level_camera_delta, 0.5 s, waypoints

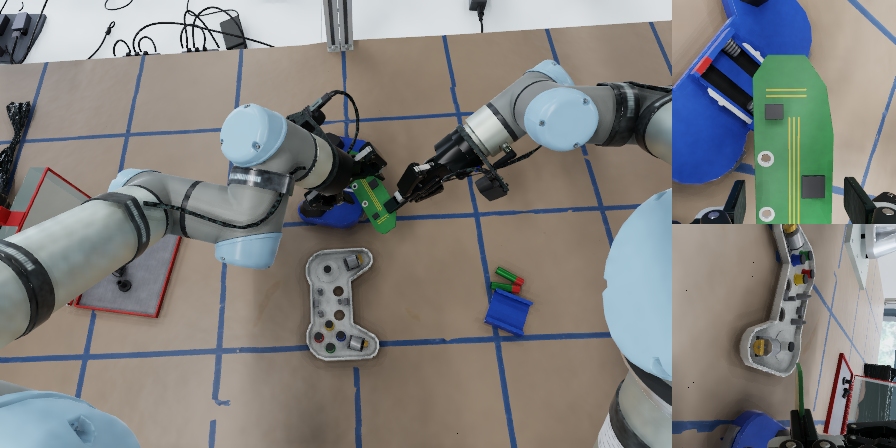R 56 717 361, -77 50 -39, -45 -87 -23, 3. L 10 715 397, 45 86 23, 78 -51 38, 67. Camera 823, -5 91 42, 100 6 0

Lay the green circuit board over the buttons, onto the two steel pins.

R500500500500500500497 L505509503500500500501
